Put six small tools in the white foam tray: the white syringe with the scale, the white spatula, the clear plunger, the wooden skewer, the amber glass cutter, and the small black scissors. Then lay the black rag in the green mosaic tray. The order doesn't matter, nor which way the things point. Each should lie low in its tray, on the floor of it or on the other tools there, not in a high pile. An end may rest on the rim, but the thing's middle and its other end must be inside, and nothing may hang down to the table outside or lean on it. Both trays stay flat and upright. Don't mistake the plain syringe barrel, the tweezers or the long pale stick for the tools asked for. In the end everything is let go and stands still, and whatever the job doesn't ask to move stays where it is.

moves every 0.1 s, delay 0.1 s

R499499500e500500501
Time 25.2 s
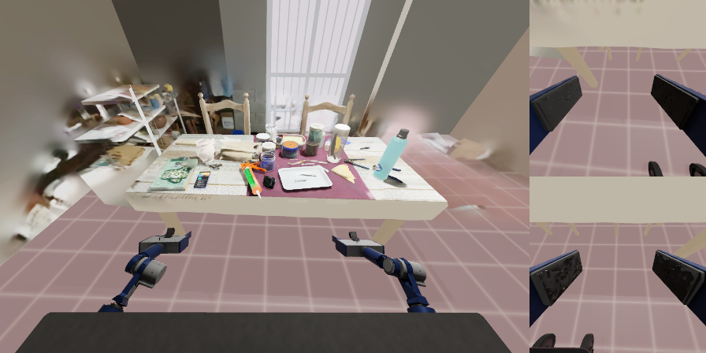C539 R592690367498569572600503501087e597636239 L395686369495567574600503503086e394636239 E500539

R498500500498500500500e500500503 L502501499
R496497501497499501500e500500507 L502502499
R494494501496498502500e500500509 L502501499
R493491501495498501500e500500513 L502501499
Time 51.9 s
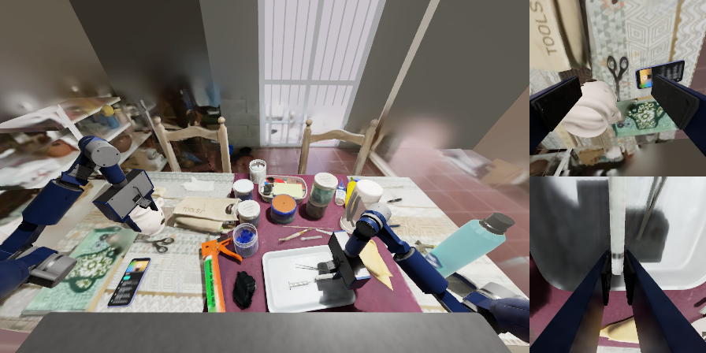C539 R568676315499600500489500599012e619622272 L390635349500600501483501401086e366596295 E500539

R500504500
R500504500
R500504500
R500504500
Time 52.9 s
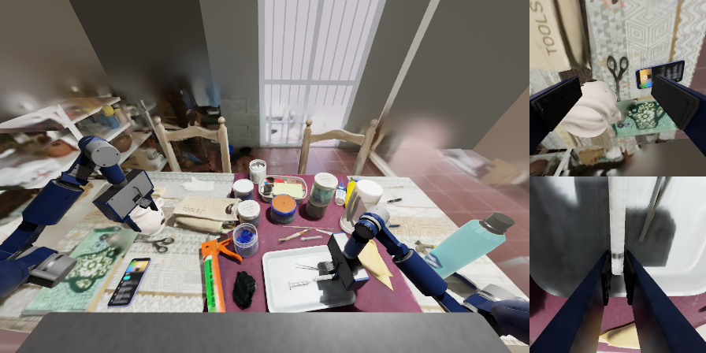C539 R567678315499600500489500599016e619623271 L390635349500600501483501401086e366596295 E500539

hold
hold
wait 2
R500494500
R500488500
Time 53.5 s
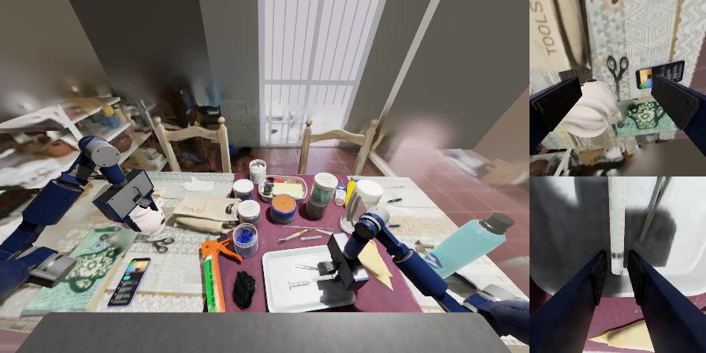C539 R568678315499600499489500599024e619622271 L390635349500600501483501401086e366596295 E500539

R500486500
R500488500
R500494500
hold
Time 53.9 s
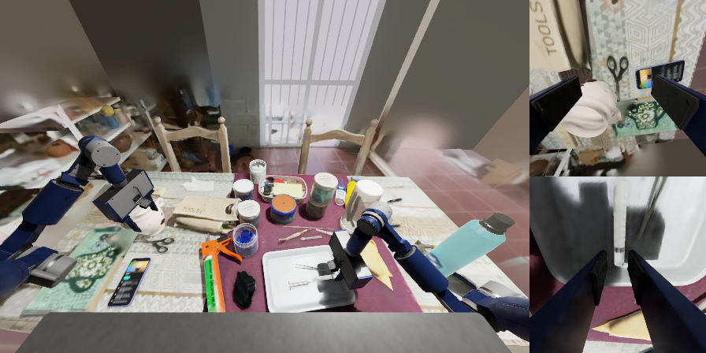C539 R568674314500600499489501599024e619621272 L390635349500600501483501401086e366596295 E500539

hold
hold
R499500506e497500502
R497499522502501500500e489501506
R494499541504503501500e480501511
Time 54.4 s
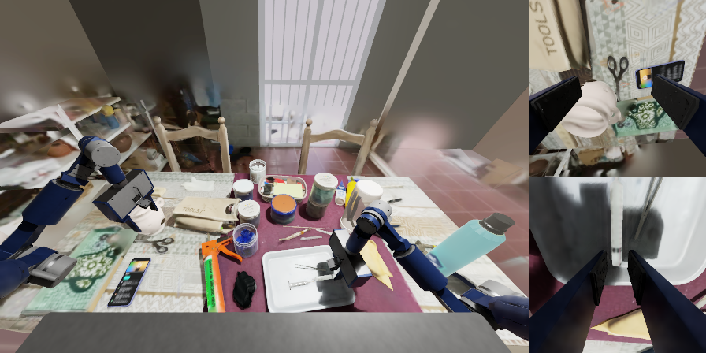C539 R568673317500600500489500599024e617621274 L390635349500600501483501401086e366596295 E500539

R492498553505504501500e471500516
R493498557504504500500e464498519
R491498555502503500500e458495521
R489499548e457491521
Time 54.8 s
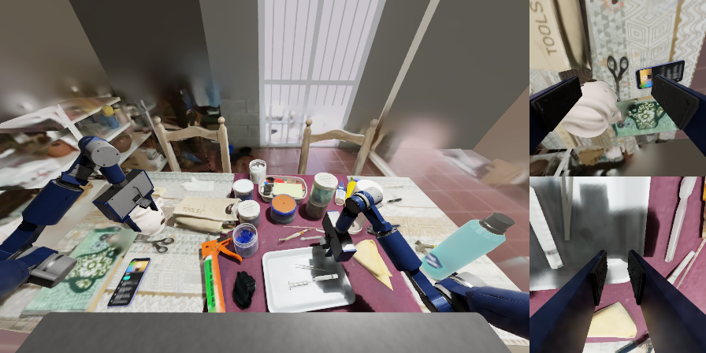C539 R565672342500600506495494600024e602620282 L390635349500600501483501401086e366596295 E500539

R486501537498500500500e457488519
R485502526497498500500e460487517
R484502517497496500500e466487513
R485502510496496500500e474489510
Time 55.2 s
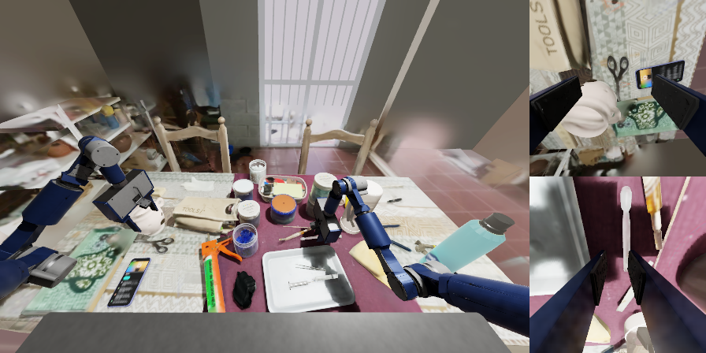C539 R560673354500600503493497600024e588616288 L390635349500600501483501401086e366596294 E500539

R491502504497497500500e485492506
R496500501e495498501
hold
hold
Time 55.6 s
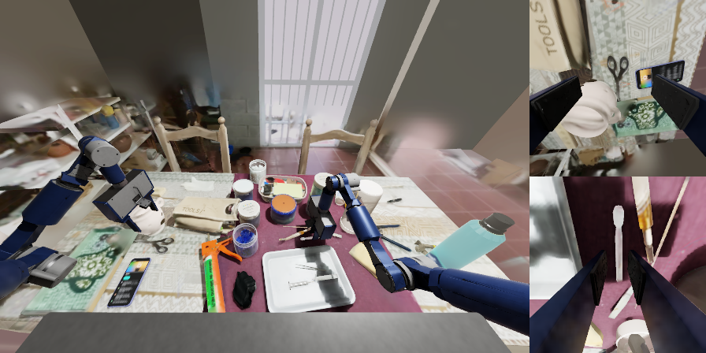C539 R557674356499600500489500599024e581613291 L390635349500600501483501401086e366596295 E500539

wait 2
R500503500
R500505500
R500505500
R500505500
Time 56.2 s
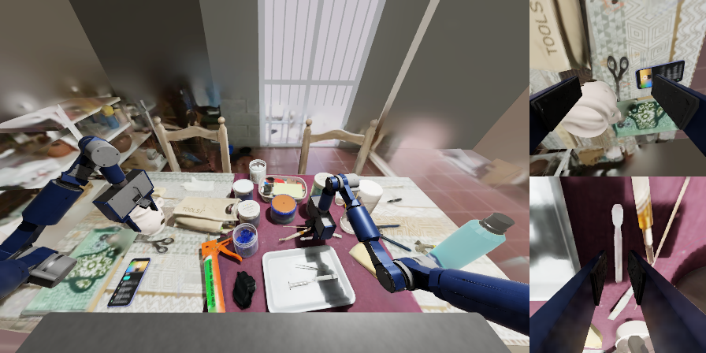C539 R557674356500600500489500599024e581613291 L390635349500600501483501401086e366596295 E500539

R500505500
R500504500
R500504500
R500504500
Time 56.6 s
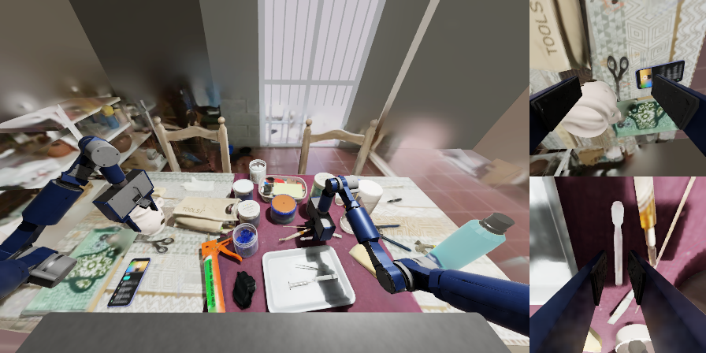C539 R557677356500600500489500599024e581614291 L390635349500600501483501401086e366596295 E500539

R500504500500499500500
R500504500
R500504499
R500504500
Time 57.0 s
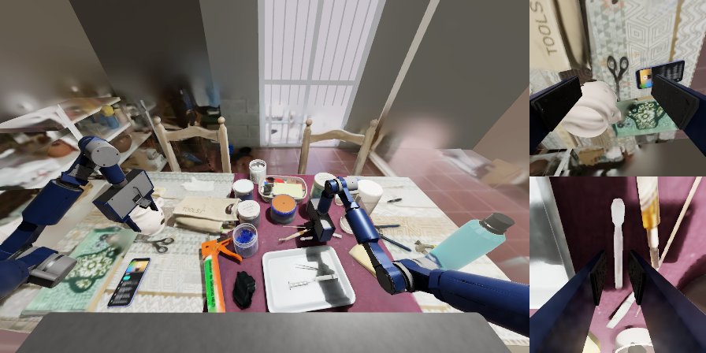C539 R557678356499600500488500599024e581614290 L390635349500600501483501401086e366596294 E500539

R500504500
R500504500
R500502500
hold
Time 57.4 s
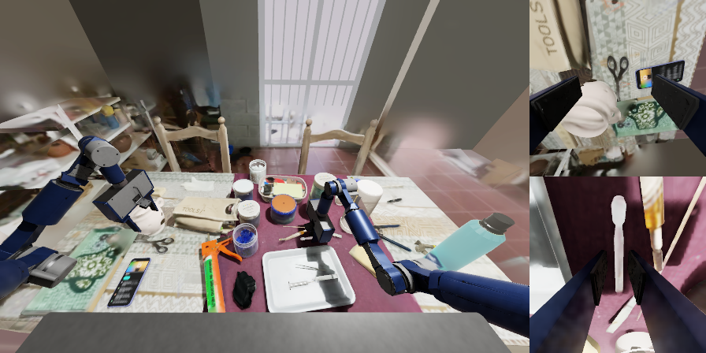C539 R557679356499600500488500599024e581614290 L390635349500600501483501401086e366596294 E500539

hold
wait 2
R500500500500499500477
R500500500500499500477
R500500500500500500491
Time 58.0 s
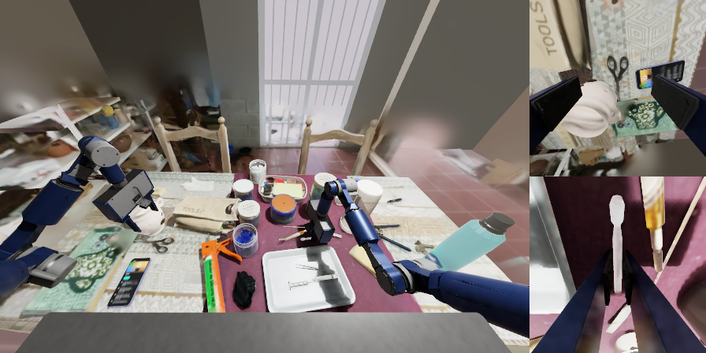C539 R557680356499600500488500599010e581614290 L390635349500600501483501401086e366596294 E500539

R500500500500500500491
R500500500500500500491
R500495500
R500488500
R500486500
R500487500
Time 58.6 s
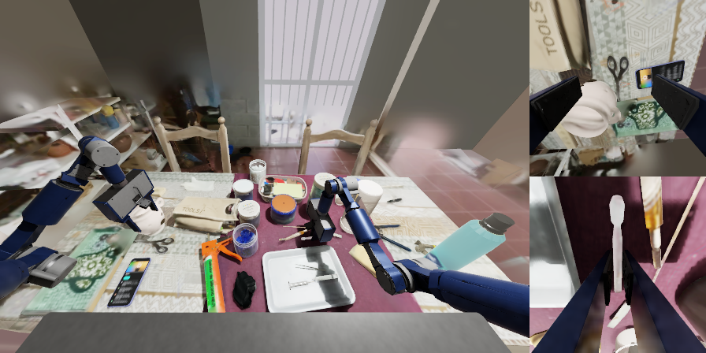C539 R557677356500600499488501599010e581614290 L390635349500600501483501401086e366596294 E500539

R500489500
R500494500
hold
hold
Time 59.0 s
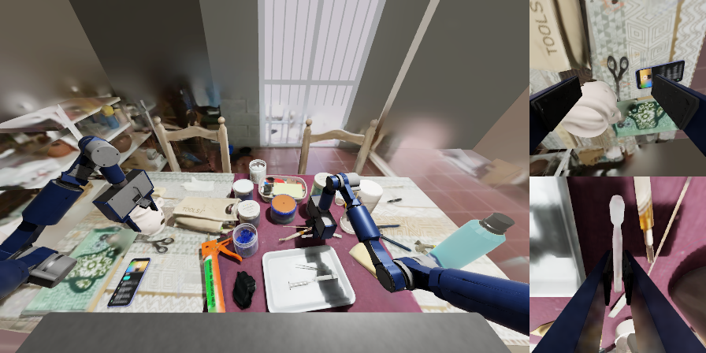C539 R557673356500600499487501599010e582613291 L390635349500600501483501401086e366596295 E500539

hold
R498500498e502503498
R493499492502501500491e505506495
R485498482503502499491e509510490
R479499470502502499491e511512488
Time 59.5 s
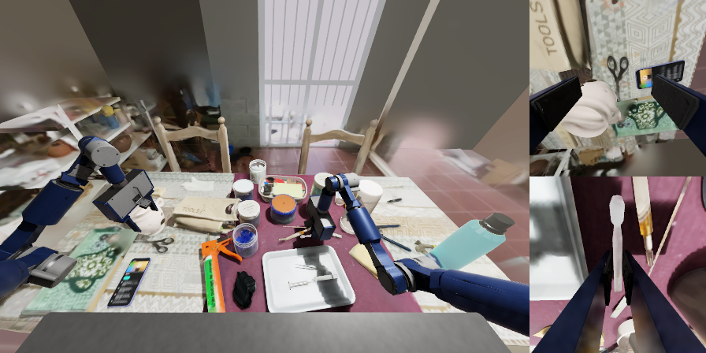C539 R554672353500600501489499599010e583615290 L390635349500600501483501401086e366596295 E500539

R475499459e514513486
R474502447e516514484
R475503441e516513483
R481504441498498501491e514511485
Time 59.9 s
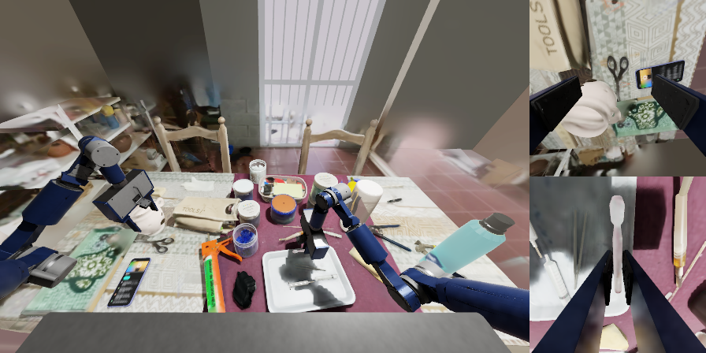C539 R543672334500600503491497600010e588620284 L390635349500600501483501401086e366596295 E500539

R487503450497497501491e511508489
R494503467e507504493
R498501487e502502498
hold
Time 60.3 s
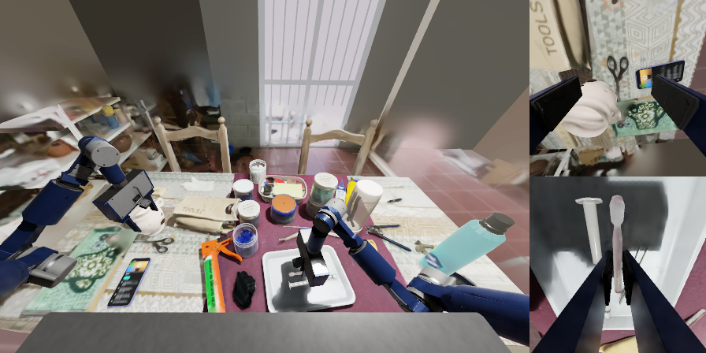C539 R538673316499600500488500599010e593623279 L390635349500600501483501401086e366596295 E500539

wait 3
R500502500
R500504501
R500504500
R500504500
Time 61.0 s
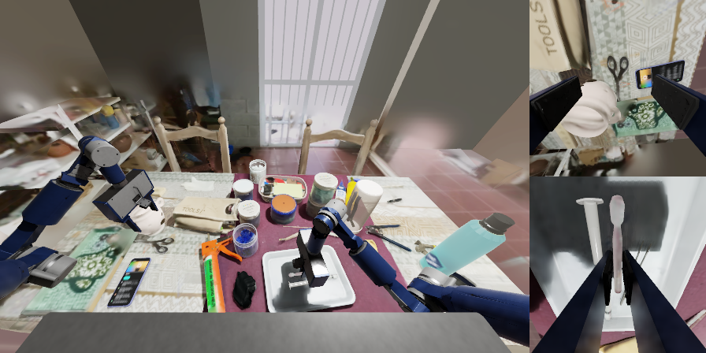C539 R538674316499600500488500599010e593623279 L390635349500600501483501401086e366596295 E500539

R500504500
R500504500
R500504500
R500504500
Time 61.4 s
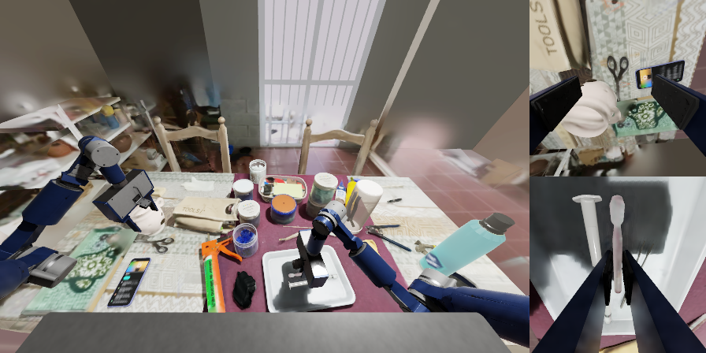C539 R538676316499600500489500599010e593624278 L390635349500600501483501401086e366596295 E500539

R500504500
R500504500
R500504500
R500502500
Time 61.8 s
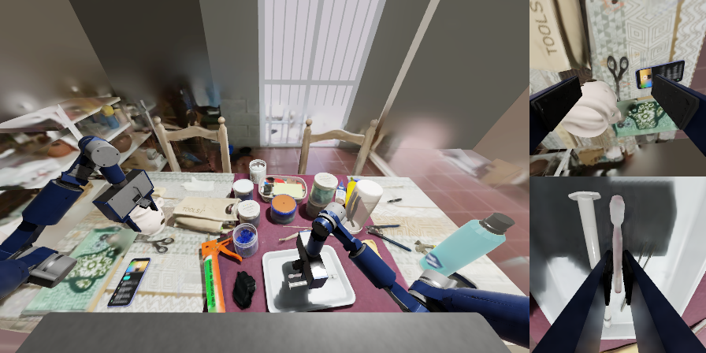C539 R538677316499600500489500599010e593624278 L390635349500600501483501401086e366596295 E500539

hold
hold
hold
R500501500500500500514
R500501500500500500511
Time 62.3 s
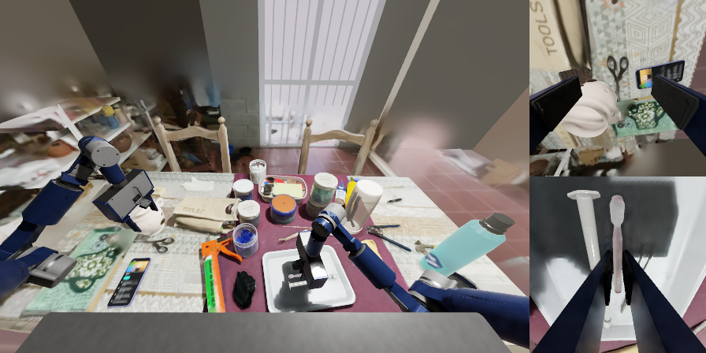C539 R538677316499600500489500599014e593624278 L390635349500600501483501401086e366596295 E500539

hold
hold
hold
hold
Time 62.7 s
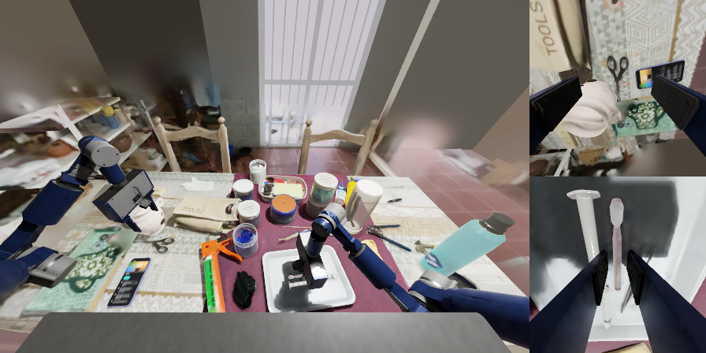C539 R538677316499600500489500599022e593624278 L390635349500600501483501401086e366596295 E500539

R500494500
R500488500
R500486501
R500491501
R500497500
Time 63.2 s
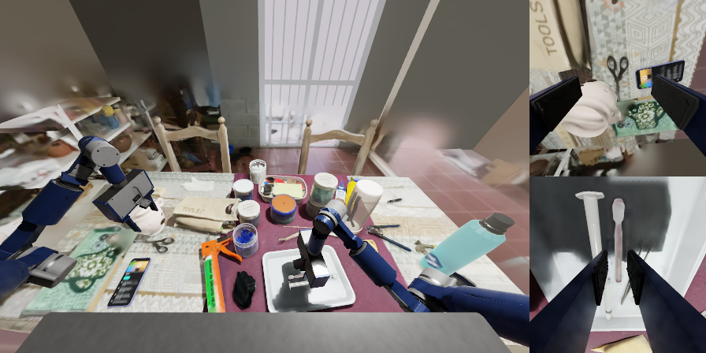C539 R539674316500600500488500599022e593623279 L390635349500600501483501401086e366596295 E500539

hold
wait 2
R499500505e498499502
R499498519501500500500e493497506
R500497536503499500500e487494510
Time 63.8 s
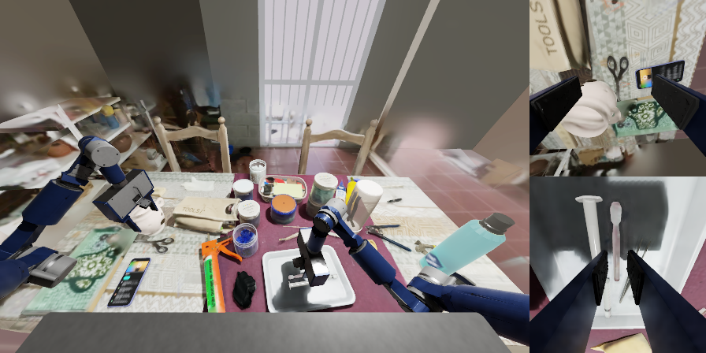C539 R539673318500600500489500599022e592622280 L390635349500600501483501401086e366596295 E500539

R500495549504498500500e482490513
R502494555503498500500e478486516
R503494555502496500500e475483518
R504495550500494499500e474481518
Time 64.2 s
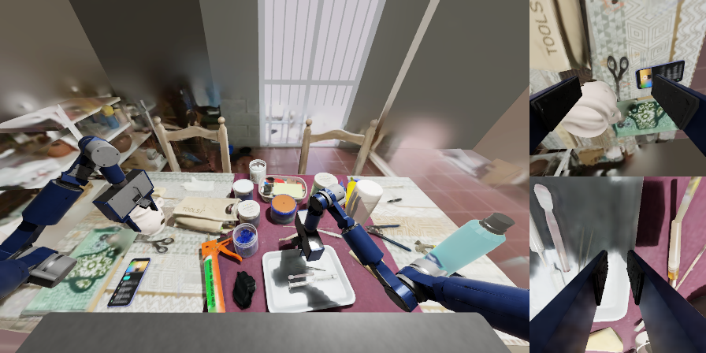C539 R540671339500600505484496599022e584618286 L390635349500600501483501401086e366596295 E500539

R503496543499493499500e474479517
R501497534498491500500e476479515
R499499523497490500500e479481512
R496500516497491501500e482484509
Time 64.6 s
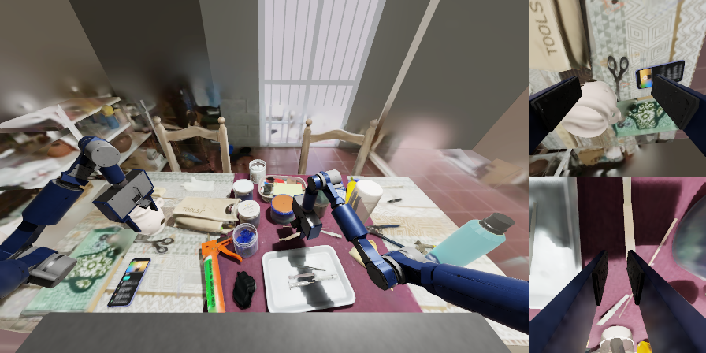C539 R541670356501600502472498596022e574609293 L390635349500600501483501401086e366596294 E500539

R495502508497492501500e487487506
R497500504499495500500e493493503
Re498498501
hold
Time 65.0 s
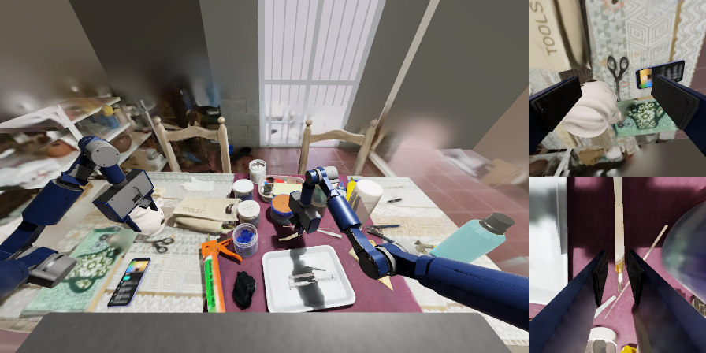C539 R540670360500600500463500593022e569604295 L390635349500600501483501401086e366596294 E500539

hold
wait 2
R500505500500500500508
R500508500500500500508
R500508500
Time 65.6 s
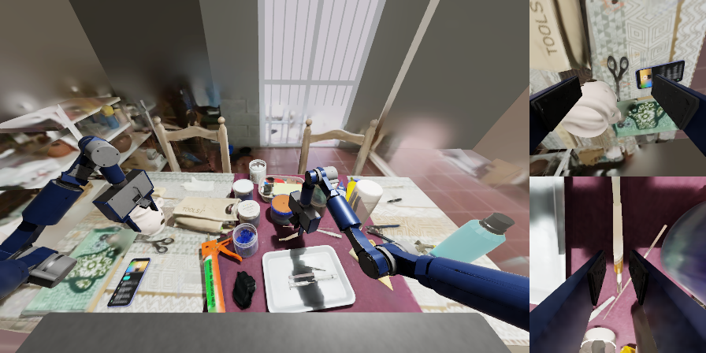C539 R539671360500600500462500593028e569604296 L390635349500600501483501401086e366596294 E500539

R500508500
R500507499
R500506499
R500505500
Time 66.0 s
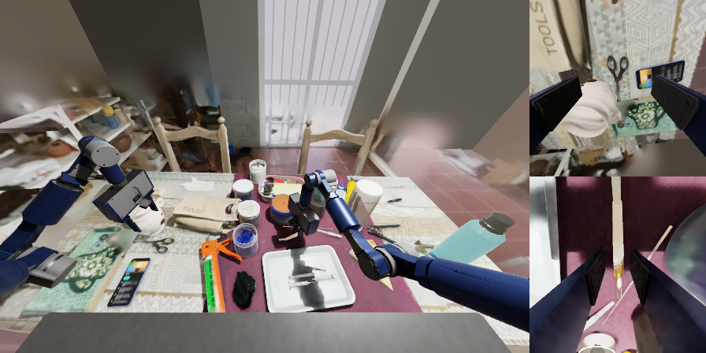C539 R539674360500600500462500593029e569605295 L390635349500600501483501401086e366596294 E500539

R500505500
R500505500
R500504500
R500504500
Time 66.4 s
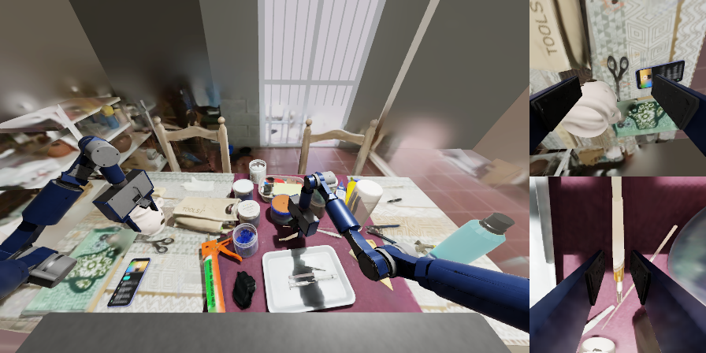C539 R539676360500600500462500593029e569605295 L390635349500600501483501401086e366596294 E500539

R500504500
R500504500
R500504500
R500504500
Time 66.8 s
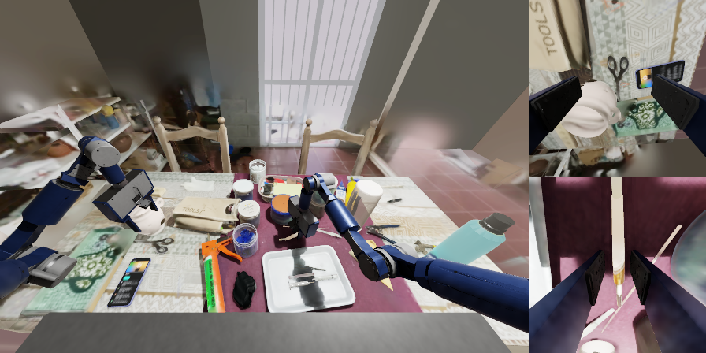C539 R539677360500600500462500593029e569605295 L390635349500600501483501401086e366596294 E500539

R500504500
R500504500
R500504499
R500503499
